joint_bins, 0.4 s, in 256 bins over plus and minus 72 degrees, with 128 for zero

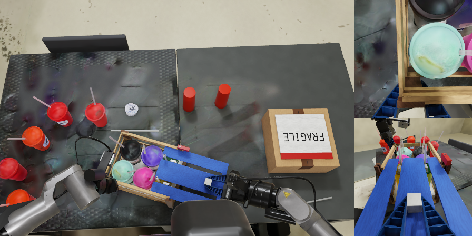R joints 7 -63 20 -122 62 -33 8, 275 -85 187, 30 88 -36, 94 -33 -1, 24. L joints -22 88 -36 -132 65 61 54, 295 292 144, 25 -8 -97, -32 -95 0, 31. Camera 67 30 1308, 38 -1 -92, -3 -100 -1

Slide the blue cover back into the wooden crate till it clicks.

109 134 146 127 153 139 155 0 128 128 128 128 128 128 128 0
